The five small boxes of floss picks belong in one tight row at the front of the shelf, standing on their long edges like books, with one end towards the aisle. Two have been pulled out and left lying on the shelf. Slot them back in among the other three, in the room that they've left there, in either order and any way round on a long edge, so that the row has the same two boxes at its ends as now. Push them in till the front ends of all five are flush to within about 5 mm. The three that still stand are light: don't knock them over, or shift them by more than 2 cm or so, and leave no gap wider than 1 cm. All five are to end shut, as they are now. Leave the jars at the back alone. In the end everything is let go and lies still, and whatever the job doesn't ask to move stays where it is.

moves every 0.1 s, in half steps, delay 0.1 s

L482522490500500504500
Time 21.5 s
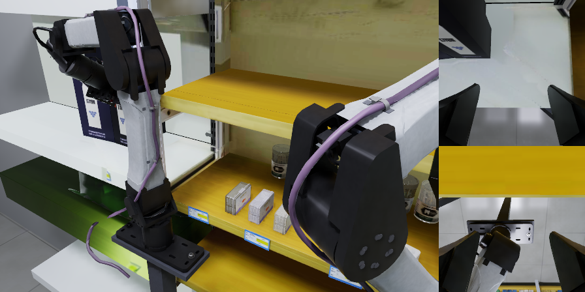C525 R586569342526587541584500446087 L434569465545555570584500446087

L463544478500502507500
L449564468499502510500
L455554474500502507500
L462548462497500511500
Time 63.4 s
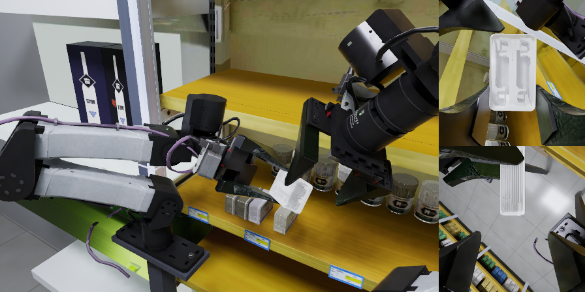C525 R532566352462577551590543503083 L528576368571508430458585468052

L497496499
hold
hold
hold
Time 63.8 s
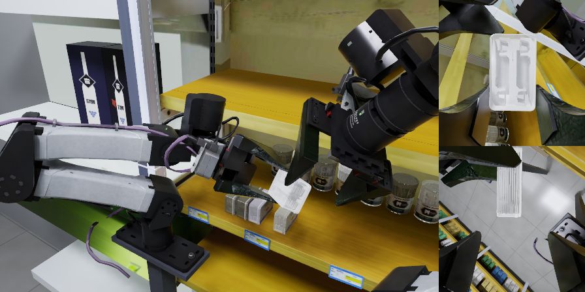C525 R532566352462577551590543503083 L527575368570508429458585468052

hold
R482502523506502506483
R463504547511504510483
R455514556511504510489
R452516559511504510500
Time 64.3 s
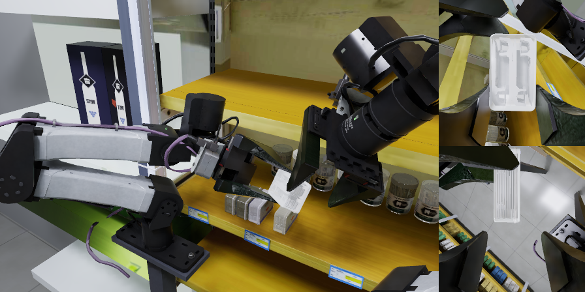C525 R531569354463578551591542502067 L527575368570508429458585468052

R463510542510500508489
R473502529509500506489
R481490519510500508460
R485486514510500508461
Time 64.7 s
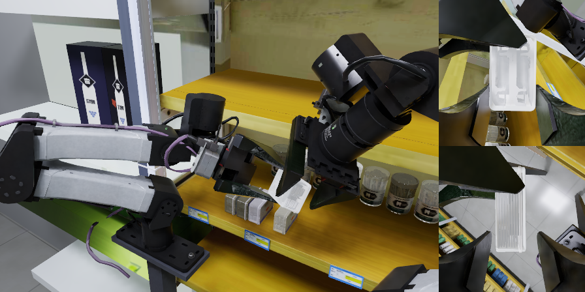C525 R527574359464578551591541501050 L527575368570508429458585468052

R487486513507500507475
R489488512506500506490
R487488510508498505490
R487488510507498507490
R489488512506500506490 L500500500500500500533
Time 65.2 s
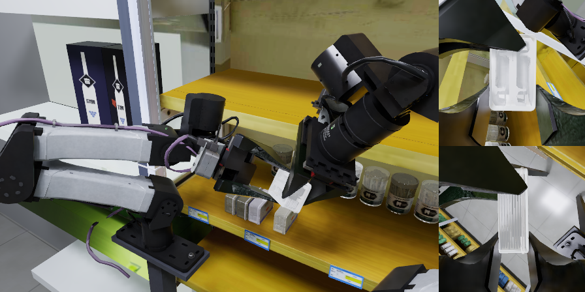C525 R527573359463578551591542501029 L528575368570508429458585468052

R489488509506500506490 L500500500500500500533
R491488508506500506490 L500500500500500500524
R495494503
hold
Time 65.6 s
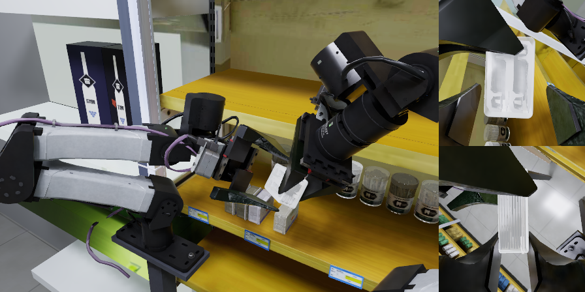C525 R525572361461575554590544503029 L528575368570508429459585468083

hold
R502500496
R510496468496500498490 L494502506
R516492438 L489500512
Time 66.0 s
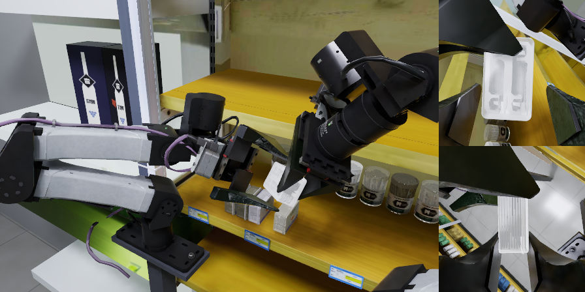C525 R525572360461575554589545503029 L528575368571508430459585468083

R524490414493502493490 L482500516
R534490429494506494490 L483502506
R539490464494514494490 L469496503498496501500
R538496493496518493490 L455490504498488501500
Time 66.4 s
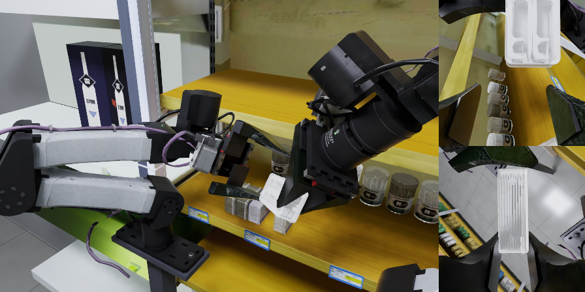C525 R524571349457575550589545509029 L526574372573507432460586467083

R529496498497512492490 L449464506500478500500
R524496497499508494490 L451450500499474503500
R521494496500506496490 L468476494493482511500
R520494497498504497490 L481476500491480515500
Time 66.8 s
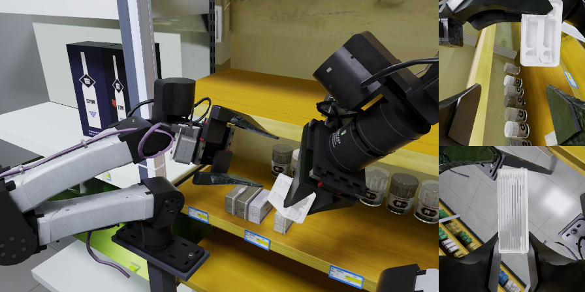C525 R526571350461576552590544504029 L518563372580504440472591469083

R517494497 L492472505490476518500
R511496495 L492446505494474513500
R506500494 L499466513496478512500
R502500496 L515472531492472514500
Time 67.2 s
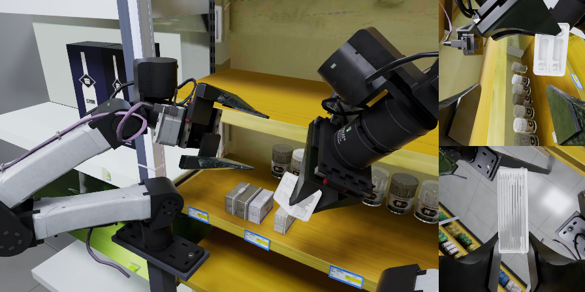C525 R528570349463577552590543502029 L514553368582503443475591468083

L525472541491466520500
L525454532493472516500
L528438530496470512500
L535438542496462512500
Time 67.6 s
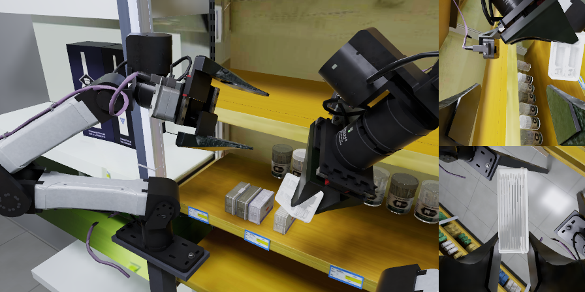C525 R528570349463577552590543501029 L514543369585505447474590466083

L536454539497464514500
R484518520502508492490 L539456539499462513500
R472536539502518485490 L538454538502460511500
R465546550503524479490 L532456529501466509500
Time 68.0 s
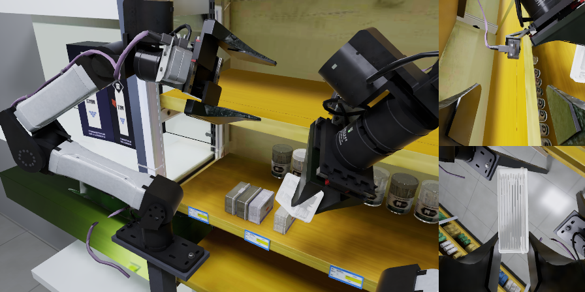C525 R528571350465578552592540501029 L517531370590508456474589462083

R458560561507532477490 L526446526500466504500
R457566567510536478490 L521438529501462502500
R464560563512534481490 L515440524502466499500
R464562563516536480490 L516464525501470502500
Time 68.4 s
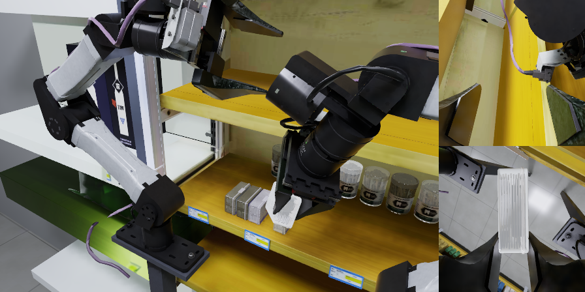C525 R523579356481582553596527491029 L518520370592507461477589461083

R464566560518536479490 L517496532502472503500
R469560552519534481490 L514510526503478505500
R473564555521536480490 L513510513500486504500
R477570554522536479490 L513508509500490504500
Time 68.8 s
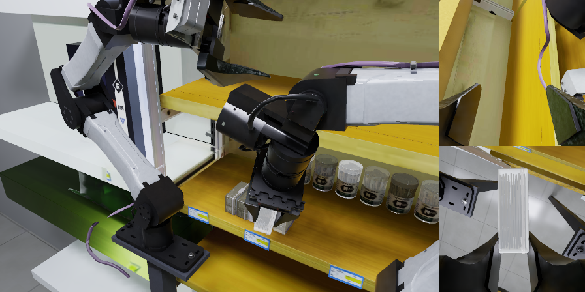C525 R516589364501582558596515477029 L519517373595507469480590460083

R481562549521532480490 L512506504499492503500
R483564548522532479490 L511506503499494503500
R482564551524534478490 L506504499
R483556548522530479490
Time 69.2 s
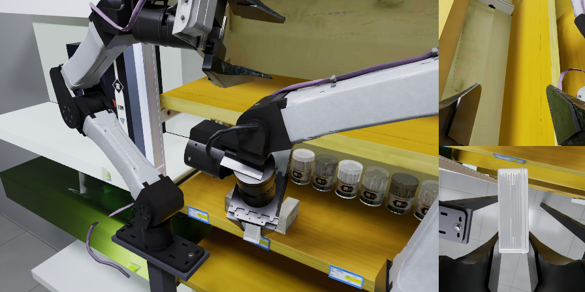C525 R514599369517579559593506465029 L520518373596509472480589460083

R484550546524526482490
R492540540524524485490
R497538537523520483490 L501498497
R501534532520518483490 L501500497
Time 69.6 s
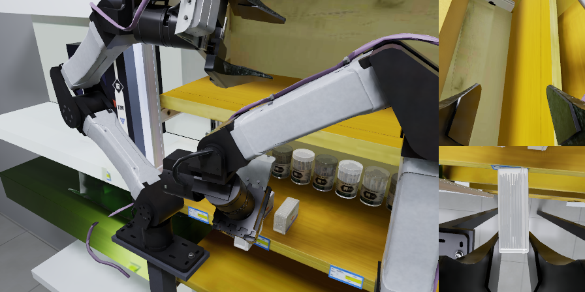C525 R510608375531574560589501454029 L520518374596509474480589459083

R505530527518514484490 L500500496
R508522524517512485490 L501500494
R514516522515508486490 L501500494
R518510522513504487490
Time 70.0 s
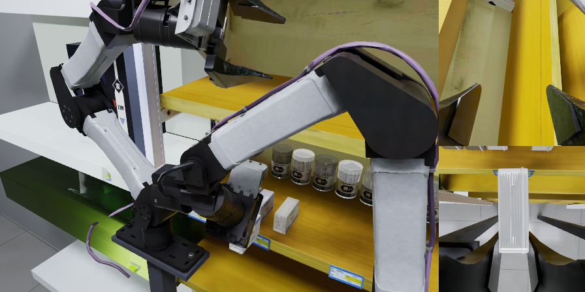C525 R508613378537570561586500448029 L520518374596509474480589459083

R524508523511502488490 L500500496
R528510525510502486490
R531512523508502486490
R531512516507500484490
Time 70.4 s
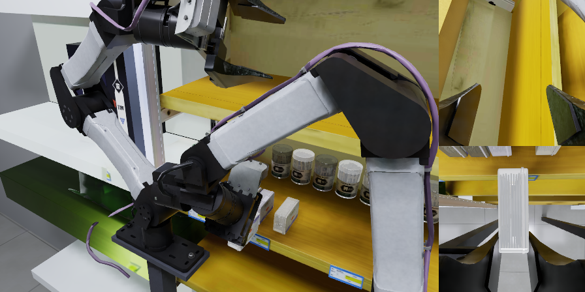C525 R508613381537570562584503446029 L520518374596509474480589459083

R530512507506498482490
R530512503504498481490
R532512501504498481490
R532512501504498481490
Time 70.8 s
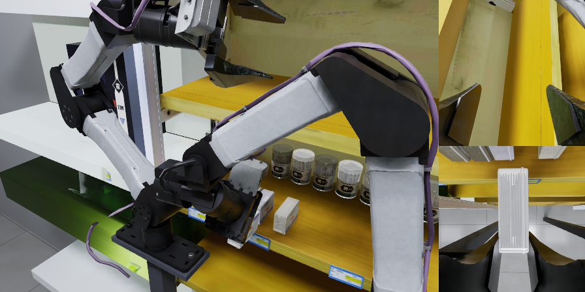C525 R507613382536570562584504446029 L521518374596509474481589459083

R532512501504498481490
R528512499504500483490
R519510500503500486490
R513506499502500492490
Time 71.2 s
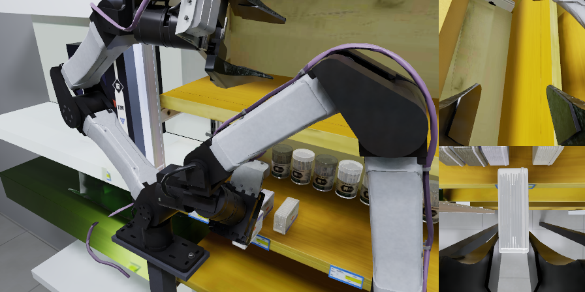C525 R510614382539566564585501447029 L521518374596509474481589459083

R508502497
R505500497
hold
R501500497
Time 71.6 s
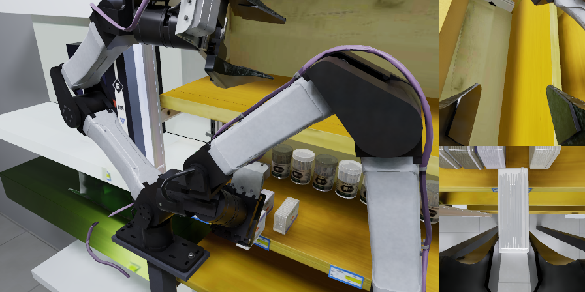C525 R511614383541565564585499447029 L521518374596509474481589459083

R501500497
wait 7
R508504502
R512508504497502499490
R513510509
R505504511
R502502515
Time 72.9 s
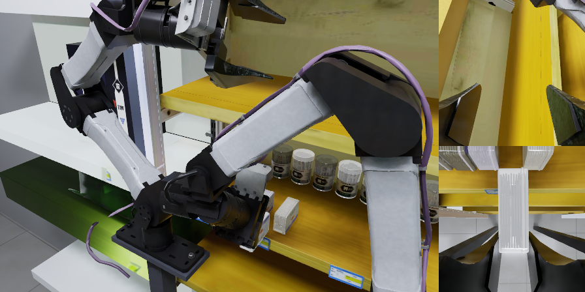C525 R514616382543564563584496446029 L521518374596509474481589459083

R497502518
R498500523501500506490
R495500522503498508490
R488498519503498508490
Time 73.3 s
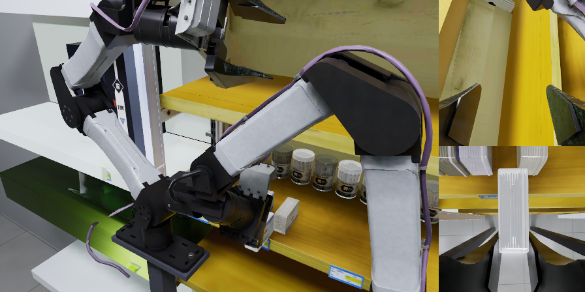C525 R516616384545564562583494445029 L521518374596509474481589459083

R486496516503496508490
R483494515504498510490
R483494515504498510490
R485494514504498510490
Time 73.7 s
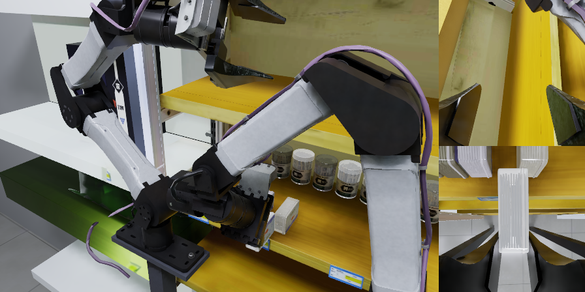C525 R517617384545565562583494445029 L521518374596509474481589459083

R484494512504498510490
R486494511504498510490
R488494507504500507490
R493494504
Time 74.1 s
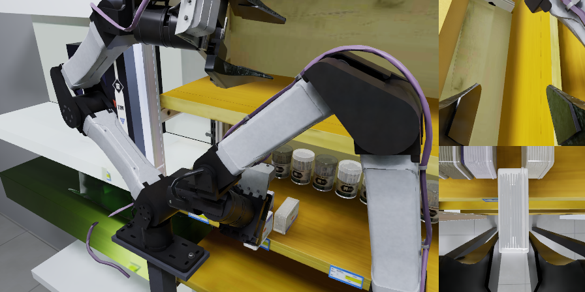C525 R516617385544565563584496446029 L521518374596509474481589459083

R496494500
R496494500
R497496499
hold
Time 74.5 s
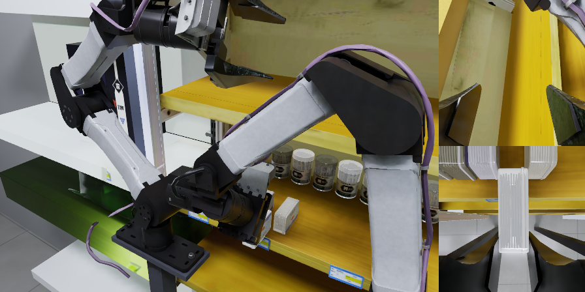C525 R515616386543565563584498446029 L521518374596509474481589459083

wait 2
R499498503
R501498506
R504498507
R506498510
R507498512
R507498512
R505500508
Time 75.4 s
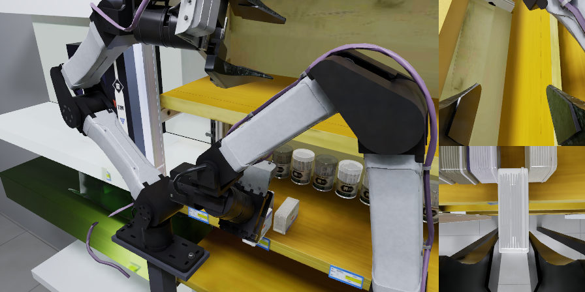C525 R515616387542565563583499445029 L521518374596509474481589459083

R503502505
R504502502
R504502502
R504502502
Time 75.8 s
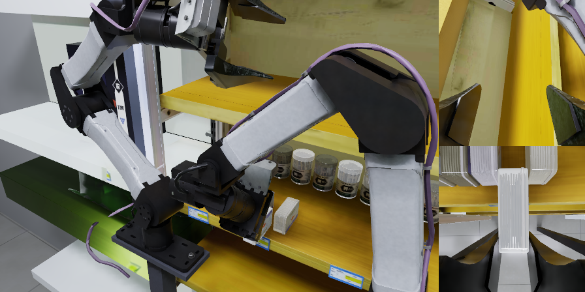C525 R516616388542565563583499445029 L521518374596509474481589459083

R504502502
R504502502
hold
hold
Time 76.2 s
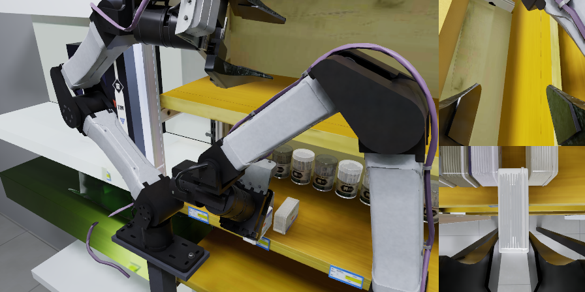C525 R516616388542565563584499445029 L521518374596509474481589459083

hold
hold
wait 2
R509504504497498499490
R516508507
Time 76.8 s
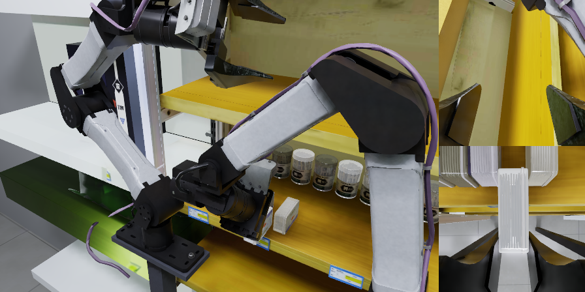C525 R516616388542565563584498446029 L521518374596509474481589459083

R518510517
R509508525498496504490
R503508531499496506490
R500508533498494508490
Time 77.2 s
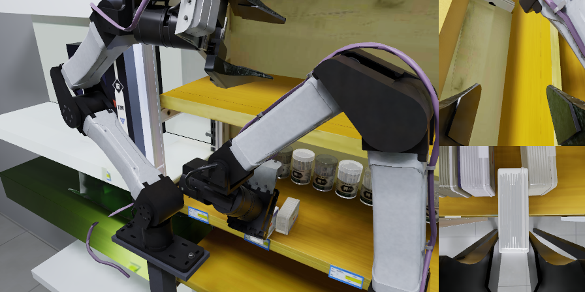C525 R520617391543565562584497445029 L521518374596509474481589459083

R498506534498496508490
R501504535498496508490
R500502531499496506490
R500504523499498506490
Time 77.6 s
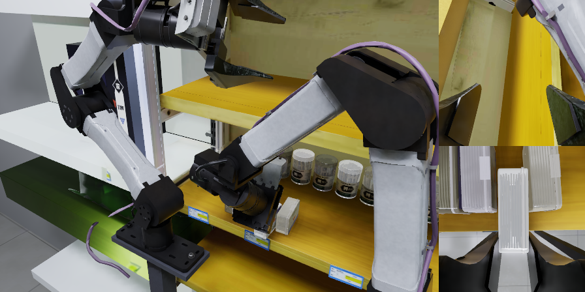C525 R523618396542566562584498445029 L521518374596509474481589459083

R496504512499498506522
R492504505499498506522
R489502502499496506517
R490504499
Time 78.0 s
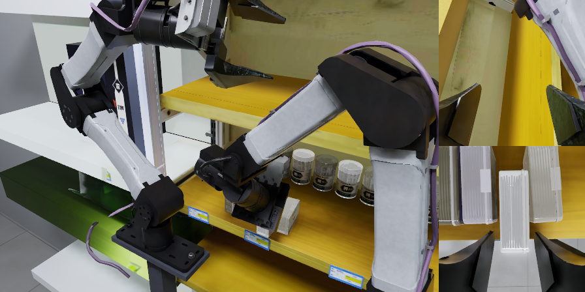C525 R524618398542566562584497445049 L521518374596509474481589459083

R490504499
R490504499
R488500481500502500500
R489498464501506494500
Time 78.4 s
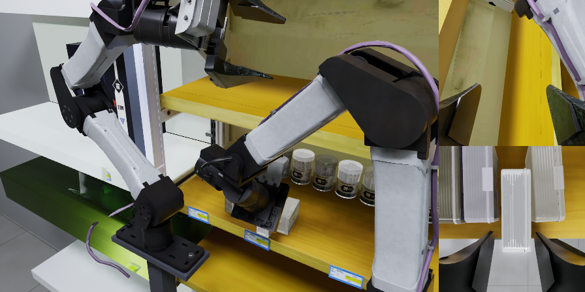C525 R523618398541567562584498446049 L521518374596509474481589459083

R483498454501506494500
R481500451499504491500
R492498472501502490460
R500496493501502490460
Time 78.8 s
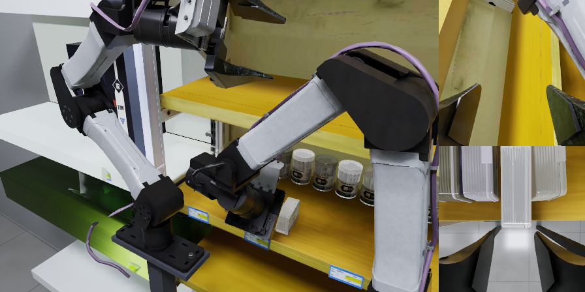C525 R519619392540568562584499446042 L521518374596509474481589459083

R509500506501500490472
R511500514501500490500
R512500523500498493500
R516502533500498496500
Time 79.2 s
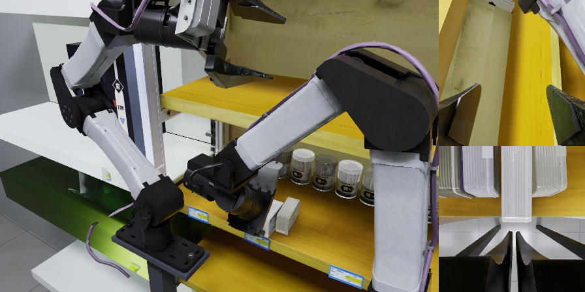C525 R520619392540568562585498447004 L521518374596509474481589459083

R515498535
R510496531503498498500
R506496525
R504494521505500497500
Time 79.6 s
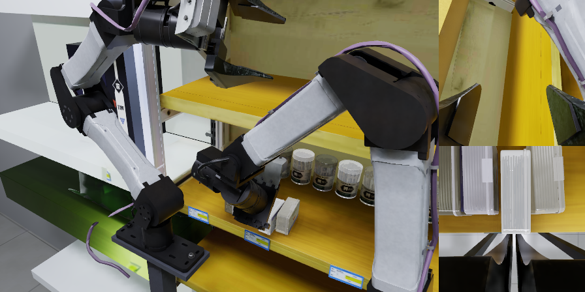C525 R522618397541567562584498446004 L521518374596509474481589459083

R507494519
R506494517
R508494516
R509494518
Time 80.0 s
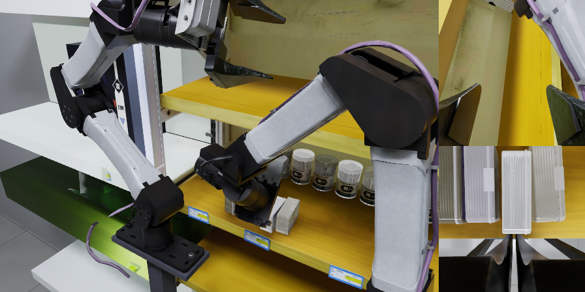C525 R523618398541567562584498446004 L521518374596509474481589459084

R507494515
R504496510
R501496506
R500496504
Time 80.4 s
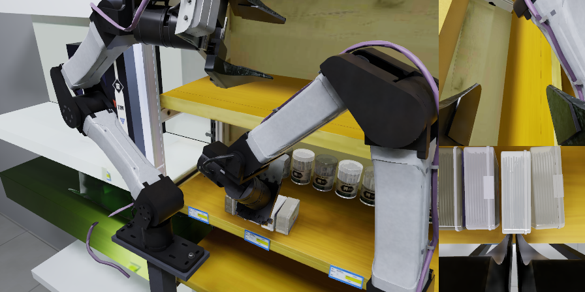C525 R524618400541567562584498446004 L521518374596509474481589459084

R500496504
R500496504
R500496504
R500496504
R500496504
R500496504
R500498504
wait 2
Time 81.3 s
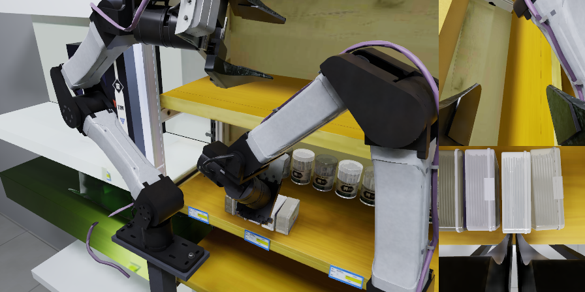C525 R524618400542566563584498446004 L521518374596509474481589459084

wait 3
R499500503
R502500503
hold
hold
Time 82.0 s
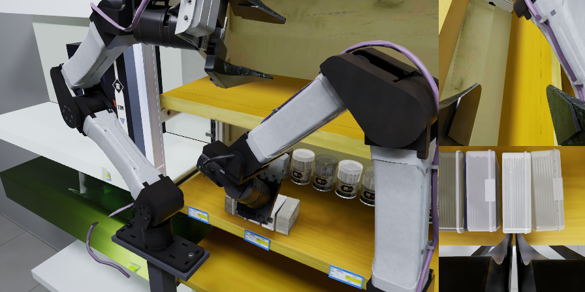C525 R524617400542566563584498446004 L521518374596509474481589459084

R488498481
R478496464
R478496464
R478492457499502498540
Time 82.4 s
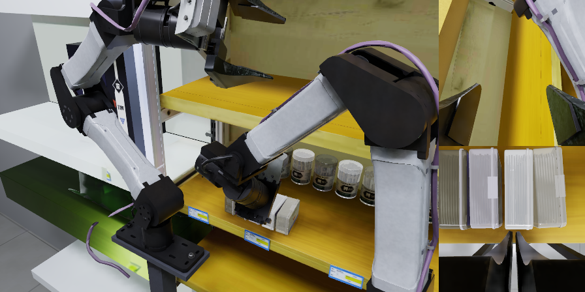C525 R521617399540565564585500447004 L521518374596509474481589459084

R487490456496504498540
R490488457495504496540
R498494463495504496540
R502494466494504494538
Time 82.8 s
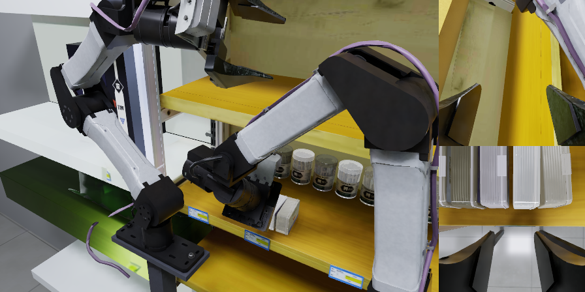C525 R518615395540565565585501447058 L521518374596509474481589459084

R505496466494504494519
R500494467496502493500
R500494467497502495500
R501494468496502493500
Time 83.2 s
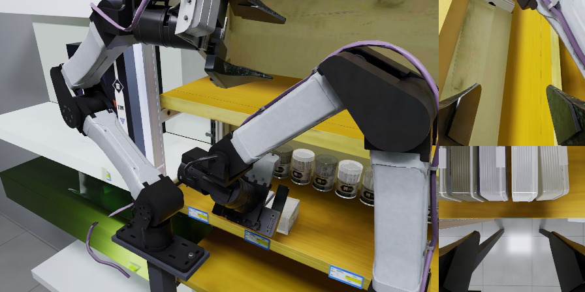C525 R517614393540565564584501446086 L521518374596509474481589459084

R501494468494502494500
R502494473496502493500
R507498477496502493500
R511500479496502493500
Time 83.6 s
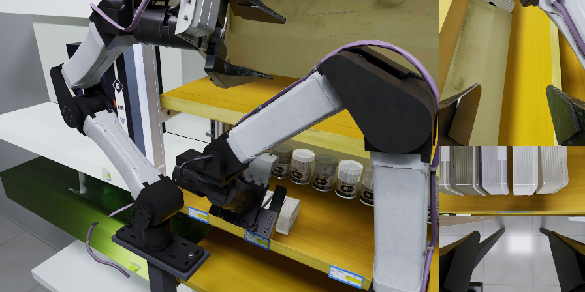C525 R515613391540565565584502446086 L521518374596509474481589459084

R512502481494502494500
R510502482494502494500
R510502482494500494500
R509502485494500494500
